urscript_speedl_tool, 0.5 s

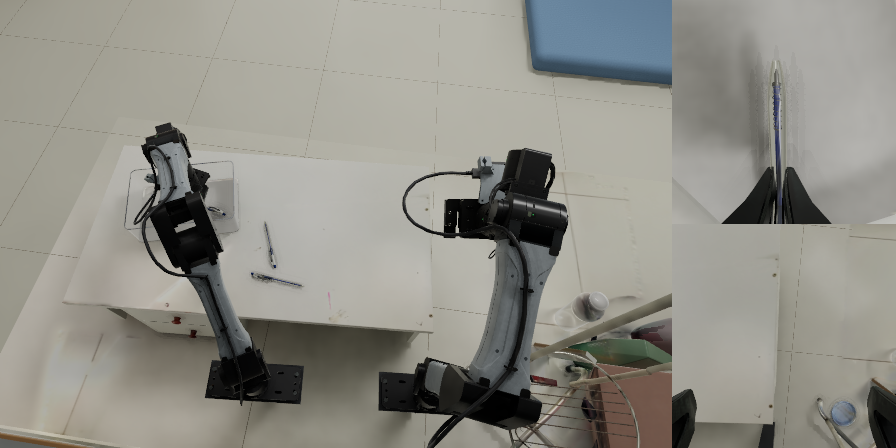R 269 681 366, 2 88 48, 100 -1 -3, 98. L -352 953 555, 0 100 0, 35 0 94, 7. Camera 1258, 1 89 46, 100 -1 0

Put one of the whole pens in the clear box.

speedl(in_tool([0.000, 0.000, 0.000, 0.00, 0.00, 0.00]), a=5) # right
rq_move(0) # right
speedl(in_tool([0.002, 0.004, 0.022, 0.00, -0.02, 0.01]), a=5) # left
rq_move(255) # left
